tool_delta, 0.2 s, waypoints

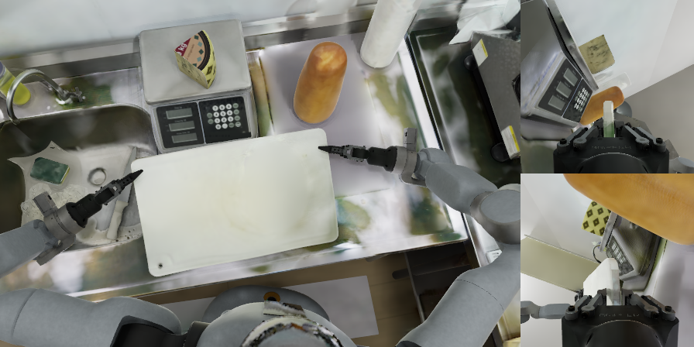R 166 1054 411, -98 2 18, 8 94 34, 22. L -304 1001 326, 81 -6 59, 22 -90 -39, 16. Camera 1405, 0 95 31, 100 0 0

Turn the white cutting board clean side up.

R511485498502501493478 L505510503498500501484
